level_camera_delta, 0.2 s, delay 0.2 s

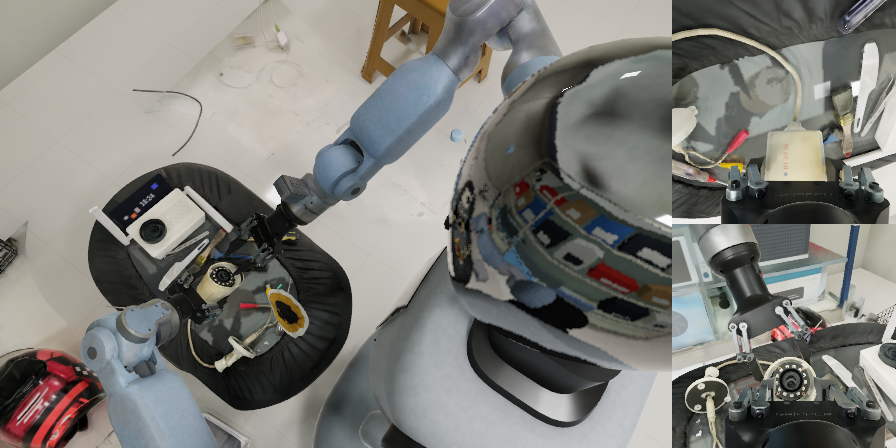R -208 898 344, -73 57 -38, -45 1 89, 42. L -249 958 318, 26 78 57, -67 -28 69, 62. Camera 1030, 0 90 43, 100 0 0

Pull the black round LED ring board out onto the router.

R500503499500500500499 L500500500500500500487
